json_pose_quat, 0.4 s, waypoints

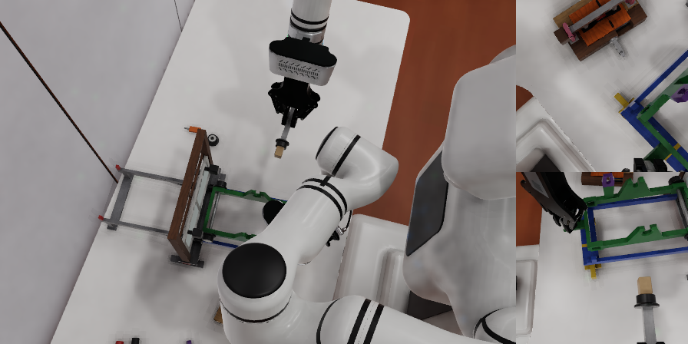R 296 -171 127, -1 36 -93, 100 -2 -2, 10. L 199 5 83, 4 0 -100, 76 -65 3, 13. Camera 227 260 949, 11 -36 -93, -96 -29 0
{"right": {"position": [0.296, -0.171, 0.127], "rotation": [0.133, -0.705, -0.686, -0.123], "gripper": 0.010}, "left": {"position": [0.199, 0.005, 0.083], "rotation": [0.008, 0.908, 0.419, 0.016], "gripper": 0.013}}

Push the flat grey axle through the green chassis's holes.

{"right": {"position": [0.294, -0.167, 0.125], "rotation": [0.141, -0.672, -0.716, -0.127], "gripper": 0.000}, "left": {"position": [0.208, 0.006, 0.073], "rotation": [0.007, 0.907, 0.421, 0.016], "gripper": 0.000}}
